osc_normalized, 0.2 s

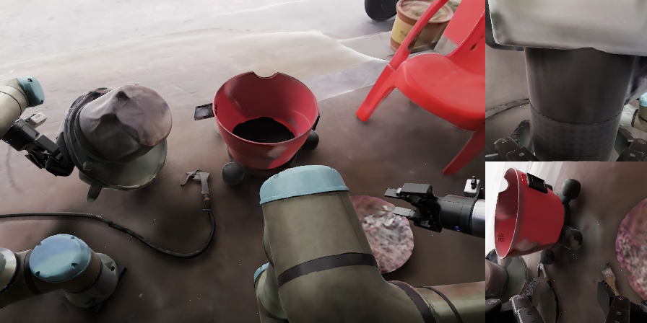R 406 -424 295, 26 76 -59, -8 -59 -80, 66. L 218 477 211, -9 -73 -68, 11 -68 72, 87. Camera -73 -208 975, 55 21 -81, 36 -93 0

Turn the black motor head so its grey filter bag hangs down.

[0.000, 0.000, 0.000, 0.000, 0.000, 0.000, -0.50, -0.001, 0.001, 0.006, -0.004, 0.009, 0.000, -0.09]
